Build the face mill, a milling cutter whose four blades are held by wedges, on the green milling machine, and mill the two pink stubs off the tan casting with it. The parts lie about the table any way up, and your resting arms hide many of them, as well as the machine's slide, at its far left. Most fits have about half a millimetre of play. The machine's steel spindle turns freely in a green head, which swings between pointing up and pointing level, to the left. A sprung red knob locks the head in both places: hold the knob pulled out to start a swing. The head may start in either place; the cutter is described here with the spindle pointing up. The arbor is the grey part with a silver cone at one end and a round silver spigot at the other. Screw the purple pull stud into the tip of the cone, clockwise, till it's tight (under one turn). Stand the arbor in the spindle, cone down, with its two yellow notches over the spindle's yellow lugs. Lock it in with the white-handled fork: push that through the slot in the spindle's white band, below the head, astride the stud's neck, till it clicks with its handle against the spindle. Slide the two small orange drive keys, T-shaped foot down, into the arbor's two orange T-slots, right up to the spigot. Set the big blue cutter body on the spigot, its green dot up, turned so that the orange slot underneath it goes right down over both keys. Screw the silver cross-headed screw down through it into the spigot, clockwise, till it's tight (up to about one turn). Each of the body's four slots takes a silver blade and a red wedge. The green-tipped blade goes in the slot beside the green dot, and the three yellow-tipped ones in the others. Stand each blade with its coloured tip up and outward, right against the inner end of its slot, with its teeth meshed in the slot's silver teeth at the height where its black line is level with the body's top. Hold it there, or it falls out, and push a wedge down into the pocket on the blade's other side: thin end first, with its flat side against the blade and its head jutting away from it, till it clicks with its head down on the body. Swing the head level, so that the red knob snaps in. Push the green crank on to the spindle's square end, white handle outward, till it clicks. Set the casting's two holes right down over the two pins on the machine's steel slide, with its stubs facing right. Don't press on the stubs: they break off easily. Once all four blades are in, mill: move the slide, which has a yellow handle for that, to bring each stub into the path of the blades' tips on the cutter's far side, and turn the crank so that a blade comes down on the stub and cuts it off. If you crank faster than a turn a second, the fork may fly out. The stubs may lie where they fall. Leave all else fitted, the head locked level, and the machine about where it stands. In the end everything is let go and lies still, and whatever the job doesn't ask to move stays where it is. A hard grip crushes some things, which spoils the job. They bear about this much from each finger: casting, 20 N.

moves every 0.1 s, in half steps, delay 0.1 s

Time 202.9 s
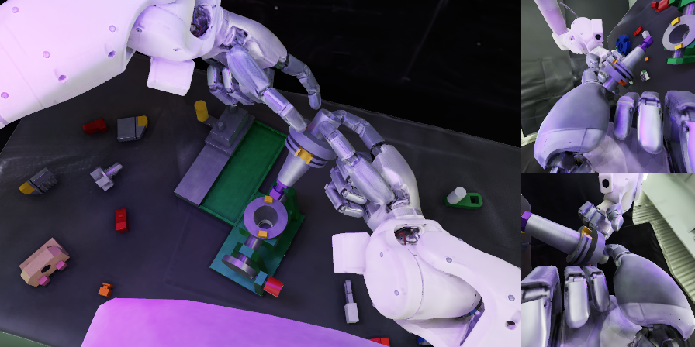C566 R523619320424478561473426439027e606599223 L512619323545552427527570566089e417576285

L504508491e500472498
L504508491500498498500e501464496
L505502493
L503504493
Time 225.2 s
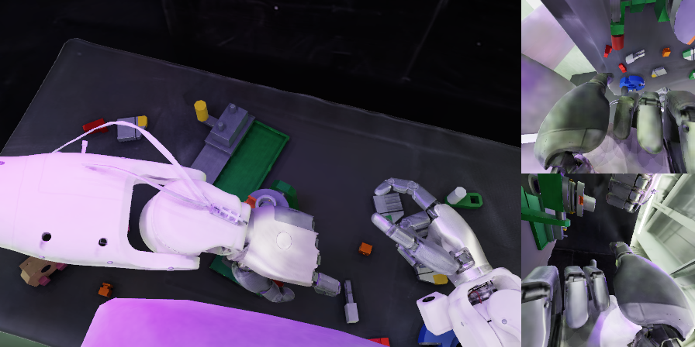C566 R545645301406494532474452416046e611606200 L515651274521597485596482520028e408580281

L510512490507506505500
L513516487510506506500
L515518484512506506500
L515518482512506506500
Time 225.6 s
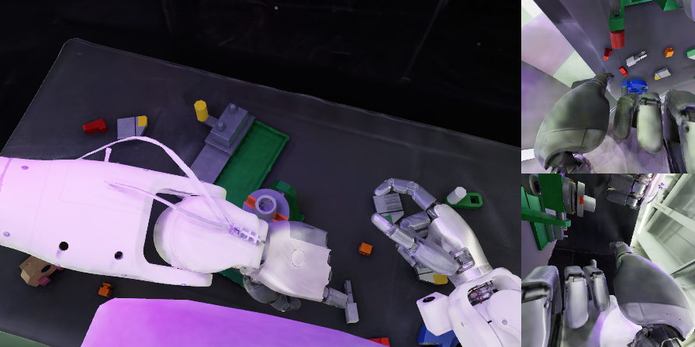C566 R545645301406494532474452416046e611607199 L518654271516598491598485515028e413579284

L515518482512506506500
L511514487507506505500
L512514491507504505500
L515520493510504506500
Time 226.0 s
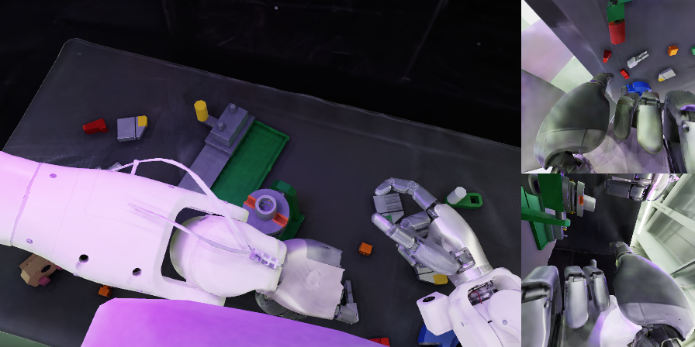C566 R545645301406494532474452416046e611607199 L521657268512599497599488510028e420580286

L517522492512504506500
L519520492512504506500
L519520492510504506500
L517520492510504506500
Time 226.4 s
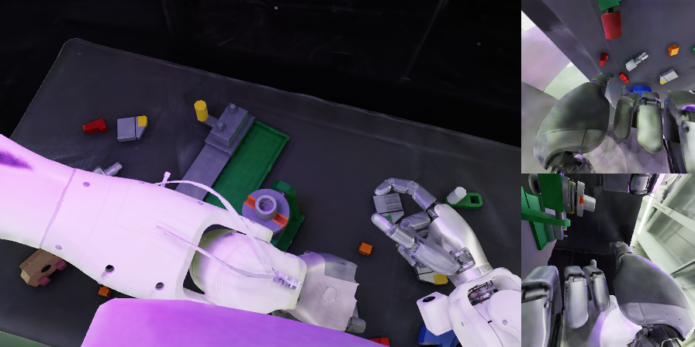C566 R545645301406494532474452416046e611607199 L524662266508600505599492507028e427580287

L509512496507502503500
L511512502504500501500
L516520507507500503500
L517522504507500505500
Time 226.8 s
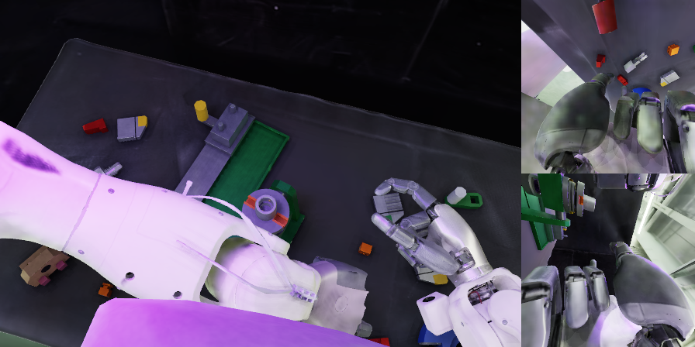C566 R545645301406494532474452416046e611607199 L527665266505599510600494505028e432582288

L517520504507500505500
L518520506507500503500
L518520506509498502500
L518520506509498504500
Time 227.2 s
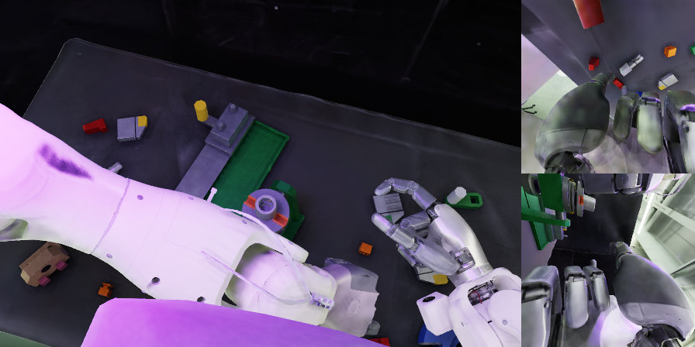C566 R545645301406494532474452416046e611607199 L531669268502599516600497506028e438584289

L517520504507500505500
L511512502
L507512503
L508516506502500502500
